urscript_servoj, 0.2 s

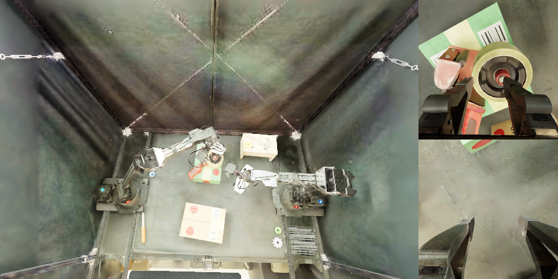R joints -10 -11 35 -6 52 22, 70 -152 122, 12 21 -97, 88 -47 0, 54. L joints 26 35 -41 -4 96 146, 219 -7 176, -6 -1 -100, -52 -85 4, 40. Camera -175 8 1137, 44 0 -90, 2 -100 1
servoj([-0.1741, -0.1955, 0.6159, -0.0967, 0.9083, 0.3758]) # right
rq_move(3) # right
servoj([0.4517, 0.6167, -0.7150, -0.0713, 1.6720, 2.5548]) # left
rq_move(69) # left

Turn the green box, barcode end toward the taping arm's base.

servoj([-0.1717, -0.1488, 0.5641, -0.0970, 0.9074, 0.3793]) # right
rq_move(0) # right
servoj([0.5129, 0.5617, -0.6354, -0.1273, 1.6479, 2.4299]) # left
rq_move(45) # left
